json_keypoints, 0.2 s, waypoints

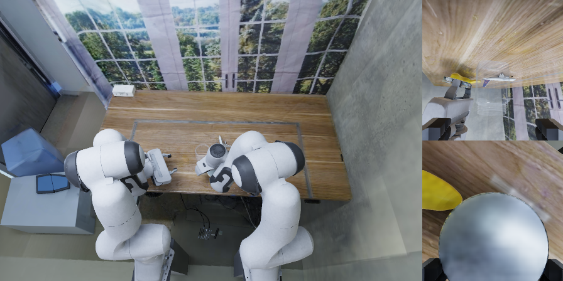R 428 -9 59, 18 10 -98, -51 86 -1, 77. L 418 203 116, 44 -86 -26, 89 46 0, 76. Camera -116 -43 1235, 52 3 -86, 4 -100 -2
{"right": {"points": [406.7, -21.2, 176.3, 453.1, -50.8, 59.2, 403.5, 32.4, 58.5]}, "left": {"points": [365.0, 305.8, 146.9, 460.6, 224.5, 115.8, 375.2, 180.8, 115.7]}}

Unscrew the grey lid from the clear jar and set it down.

{"right": {"points": [408.5, -18.3, 161.6, 452.3, -40.0, 44.6, 410.4, 30.4, 44.6]}, "left": {"points": [365.0, 305.8, 146.9, 461.5, 225.0, 115.8, 374.2, 180.3, 115.7]}}
